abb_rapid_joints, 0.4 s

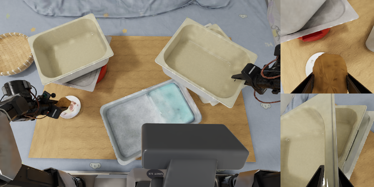R joints -6 90 -86 43 16 37, 385 -324 261, 39 22 -89, -54 -73 -42, 16. L joints 28 93 -55 23 -24 56, 308 408 145, 28 -17 -95, -54 -84 -1, 44. Camera 178 52 763, 29 0 -96, -1 -100 0
T_ROB_R: MoveAbsJ [-5.9,90.4,-85.8,43.1,16.1,36.9], vmax, fine, tool0;
T_ROB_R: g_MoveTo 15.6;
T_ROB_L: MoveAbsJ [27.7,93.0,-54.7,23.0,-24.3,56.1], vmax, fine, tool0;
T_ROB_L: g_MoveTo 44.3;

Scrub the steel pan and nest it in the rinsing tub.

T_ROB_R: MoveAbsJ [-11.8,96.5,-91.6,39.8,10.1,51.1], vmax, fine, tool0;
T_ROB_R: g_MoveTo 0.0;
T_ROB_L: MoveAbsJ [27.7,93.4,-54.7,23.2,-24.1,56.3], vmax, fine, tool0;
T_ROB_L: g_MoveTo 27.8;
